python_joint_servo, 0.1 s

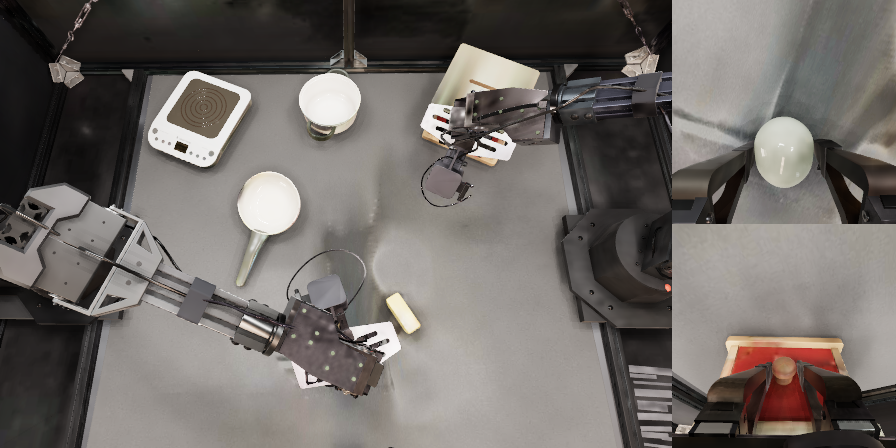R joints -25 5 32 -31 56 -72, 223 -206 57, 36 -16 -92, 41 91 1, 24. L joints -21 38 -15 9 77 -134, -144 11 26, 17 7 -98, 36 -93 -1, 46. Camera -202 1 766, 35 3 -94, 1 -100 -3
right.servo_j([-0.433, 0.095, 0.556, -0.537, 0.981, -1.254])
right.gripper.move(0.024)
left.servo_j([-0.374, 0.658, -0.265, 0.161, 1.342, -2.335])
left.gripper.move(0.046)

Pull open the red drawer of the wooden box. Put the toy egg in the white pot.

right.gripper.move(0.011)
left.servo_j([-0.374, 0.653, -0.266, 0.161, 1.346, -2.331])
left.gripper.move(0.001)
